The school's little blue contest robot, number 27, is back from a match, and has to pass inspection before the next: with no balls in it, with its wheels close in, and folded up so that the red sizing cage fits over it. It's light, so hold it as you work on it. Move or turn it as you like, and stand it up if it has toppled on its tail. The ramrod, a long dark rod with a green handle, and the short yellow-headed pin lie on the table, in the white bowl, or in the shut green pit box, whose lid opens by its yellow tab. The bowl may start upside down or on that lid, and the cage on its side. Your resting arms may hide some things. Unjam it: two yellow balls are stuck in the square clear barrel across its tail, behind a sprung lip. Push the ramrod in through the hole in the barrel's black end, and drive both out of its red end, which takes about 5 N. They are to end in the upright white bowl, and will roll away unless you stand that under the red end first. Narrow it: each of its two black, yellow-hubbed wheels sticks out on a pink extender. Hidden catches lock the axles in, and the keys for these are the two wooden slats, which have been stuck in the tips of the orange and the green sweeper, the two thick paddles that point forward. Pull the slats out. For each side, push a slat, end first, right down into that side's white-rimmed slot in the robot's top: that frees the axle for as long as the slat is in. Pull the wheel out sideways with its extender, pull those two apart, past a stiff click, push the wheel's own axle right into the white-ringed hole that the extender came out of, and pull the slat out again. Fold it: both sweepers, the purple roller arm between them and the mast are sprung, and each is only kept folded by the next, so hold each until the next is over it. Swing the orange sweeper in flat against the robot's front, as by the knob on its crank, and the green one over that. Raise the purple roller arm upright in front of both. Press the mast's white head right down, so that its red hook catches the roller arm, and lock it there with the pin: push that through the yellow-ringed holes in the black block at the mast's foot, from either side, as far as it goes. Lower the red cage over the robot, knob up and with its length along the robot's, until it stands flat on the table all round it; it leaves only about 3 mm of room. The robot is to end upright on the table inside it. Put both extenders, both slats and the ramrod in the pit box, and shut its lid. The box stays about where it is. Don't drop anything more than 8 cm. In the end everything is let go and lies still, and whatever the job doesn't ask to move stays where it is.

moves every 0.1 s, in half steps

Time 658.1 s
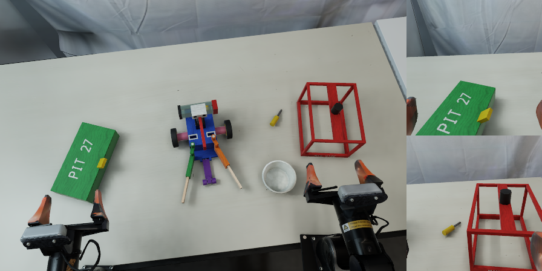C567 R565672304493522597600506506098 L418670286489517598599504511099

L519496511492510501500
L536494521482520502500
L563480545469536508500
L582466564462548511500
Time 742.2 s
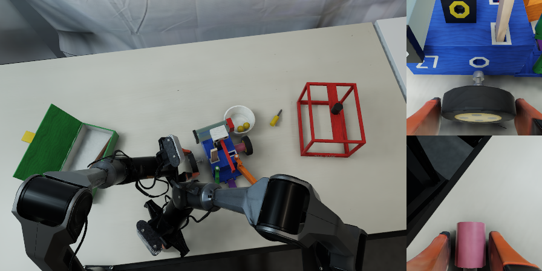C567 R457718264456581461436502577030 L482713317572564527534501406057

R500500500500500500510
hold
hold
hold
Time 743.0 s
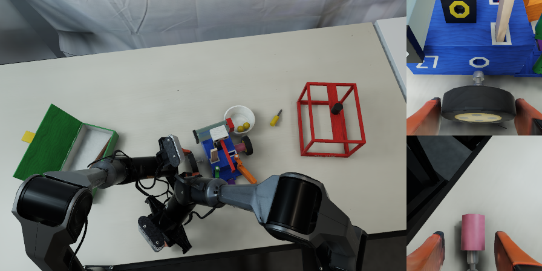C567 R460712266455580461436500576035 L482713317572564527534501406057

R572408506498488498500
R594392503499488496500
R619394514503492492465
R632404524507496491465
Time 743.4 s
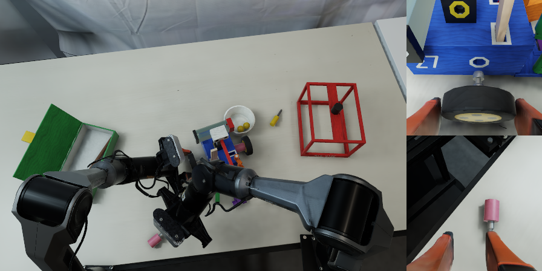C567 R473693268457581460431499573010 L482713317572564527534501406057

R644428540512506485480
R649446550515514482500
R651470565515528478500
R649486575517536478500
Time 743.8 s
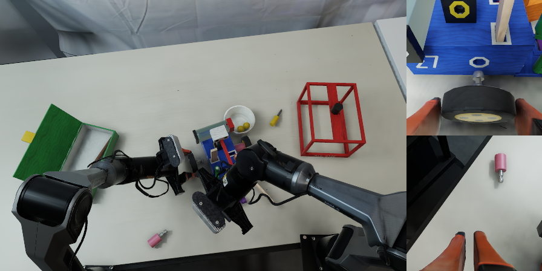C567 R496683278459587471439497579000 L482713317572564527534501406057

R646506588517546478500
R640516596517552478500
R629528604513554480500
R620536611509556481500
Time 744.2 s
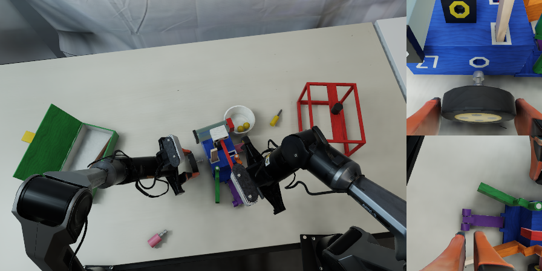C567 R518685294463593490463496593000 L482713317572564527534501406057

R601546623502548486500
R588554629497542490500
R558568635490524497500
R536574638485512504500
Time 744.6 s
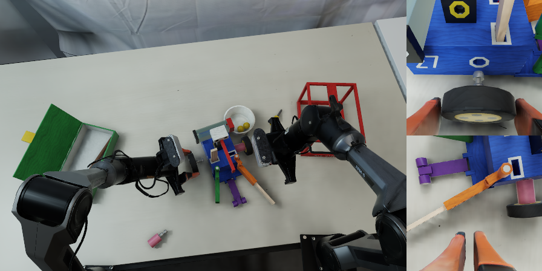C567 R531695315467594493484501599000 L482713317572564527534501406057

R504580622482496512500
R484582603480488515500
R475568567482484516500
R474552541484484514500
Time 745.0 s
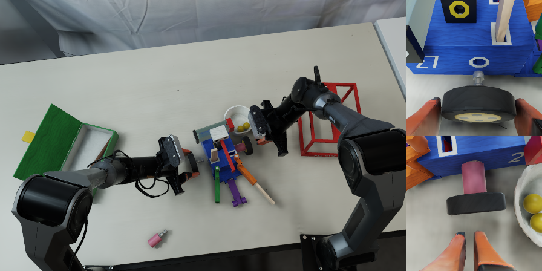C567 R529709332461590483479510597000 L482713317572564527534501406057

R484526516490490511500
R494510503493494505500
hold
R503498496
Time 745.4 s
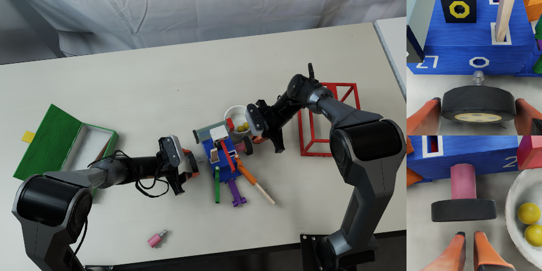C567 R527711334459589479475511596000 L482713317572564527534501406057

R503498496
R503500496
R502500498
R504500499
